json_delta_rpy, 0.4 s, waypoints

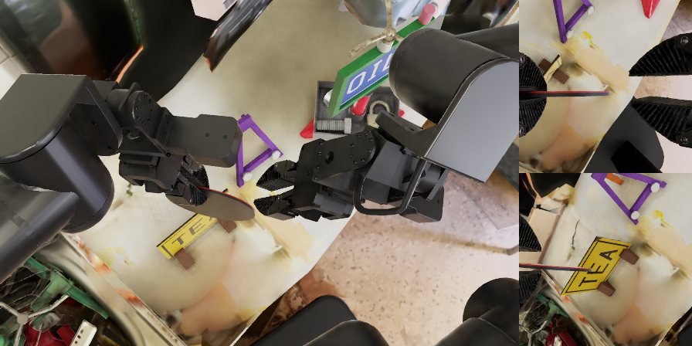R 303 -116 340, 38 34 -86, -71 70 -3, 17. L 373 -43 305, -25 -19 -95, -68 73 4, 5. Camera 146 6 1040, 25 -18 -95, -57 -82 0

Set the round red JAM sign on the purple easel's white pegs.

{"right": {"position": {"x": -11.0, "y": -24.9, "z": 36.2}, "rotation": {"roll": -3.8, "pitch": -6.1, "yaw": 3.2}, "grip": 0.19}, "left": {"grip": 0.00}}
